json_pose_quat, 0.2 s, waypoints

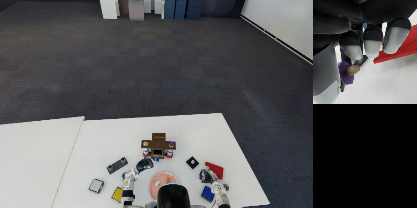R 250 -246 55, 11 60 -79, -98 21 2, 24, tips -11 -80 124, -13 -116 124, -1 -82 78, 13 -84 73, 29 -89 66. L 268 60 210, -26 -54 80, 88 -48 -4, 33, tips 20 67 134, 18 113 133, 20 80 82, 32 83 74, 44 86 63. Camera -127 66 1125, 68 -3 -73, -1 -100 3
{"right": {"position": [0.250, -0.246, 0.055], "rotation": [0.244, -0.595, 0.737, 0.208], "gripper": 0.024, "thumb": [-0.011, -0.080, 0.124], "index": [-0.013, -0.116, 0.124], "middle": [-0.001, -0.082, 0.078], "ring": [0.013, -0.084, 0.073], "little": [0.029, -0.089, 0.066]}, "left": {"position": [0.268, 0.060, 0.210], "rotation": [0.479, 0.260, 0.177, -0.819], "gripper": 0.033, "thumb": [0.020, 0.067, 0.134], "index": [0.018, 0.113, 0.133], "middle": [0.020, 0.080, 0.082], "ring": [0.032, 0.083, 0.074], "little": [0.044, 0.086, 0.063]}}

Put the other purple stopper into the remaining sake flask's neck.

{"right": {"position": [0.261, -0.205, 0.082], "rotation": [0.281, -0.585, 0.702, 0.295], "gripper": 0.000}, "left": {"position": [0.270, 0.047, 0.209], "rotation": [0.471, 0.412, 0.215, -0.750], "gripper": 0.040, "thumb": [0.019, 0.066, 0.134]}}
